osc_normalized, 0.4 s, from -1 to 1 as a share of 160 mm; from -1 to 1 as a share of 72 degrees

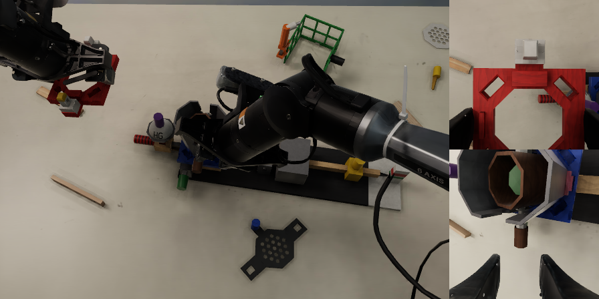R 261 31 149, 14 43 -89, -11 -89 -44, 34. L 373 230 203, 30 -22 -93, -16 -97 18, 88. Camera -4 23 705, 44 -2 -90, -1 -100 1

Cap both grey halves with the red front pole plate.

[0.008, 0.025, -0.055, 0.000, 0.000, 0.000, 0.33, 0.000, 0.000, 0.000, -0.005, 0.000, 0.003, 0.07]
